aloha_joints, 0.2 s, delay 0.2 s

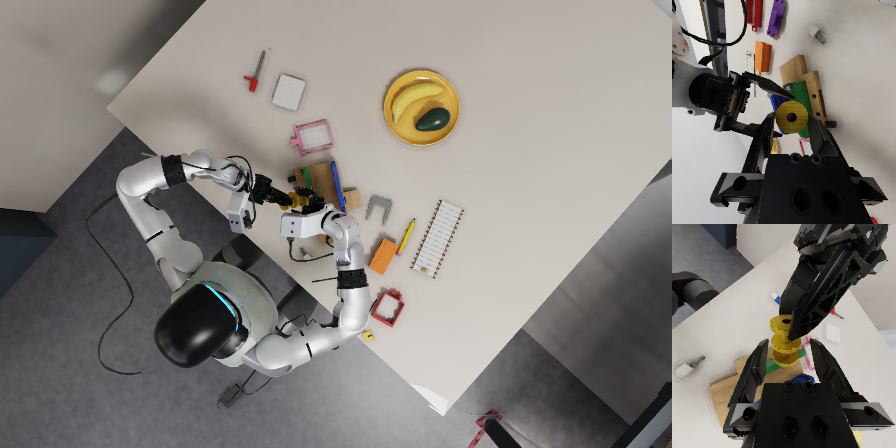R joints -68 -31 58 15 23 -7 63, 269 74 148, -18 77 -62, 69 54 48, 53. L joints -53 91 -55 -19 -3 -33 -38, 249 92 156, 27 -66 -70, -35 61 -71, 40. Camera 266 -65 1327, 3 3 -100, 71 -70 0
[-0.917, 1.585, -0.962, -0.329, -0.060, -0.577, -0.671, 0.48, -1.190, -0.547, 1.014, 0.254, 0.403, -0.127, 1.104, 0.64]

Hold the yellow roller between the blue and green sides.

[-0.917, 1.585, -0.961, -0.328, -0.060, -0.577, -0.672, 0.00, -1.178, -0.530, 1.027, 0.261, 0.397, -0.116, 1.092, 0.12]
